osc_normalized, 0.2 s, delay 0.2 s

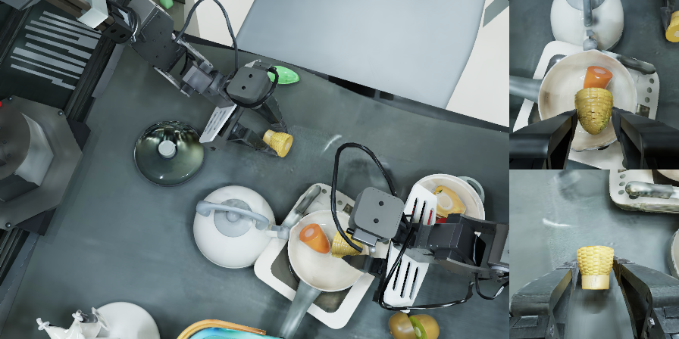R -161 -86 30, 15 82 -55, 98 -18 -1, 32. L -17 61 97, -2 -59 -81, -100 4 -1, 31. Camera 143 -33 783, -31 -9 -95, -30 95 1

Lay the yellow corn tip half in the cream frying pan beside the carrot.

[0.000, 0.000, -0.003, -0.004, -0.005, -0.001, 1.00, 0.000, -0.002, -0.011, 0.004, 0.001, 0.003, 1.00]
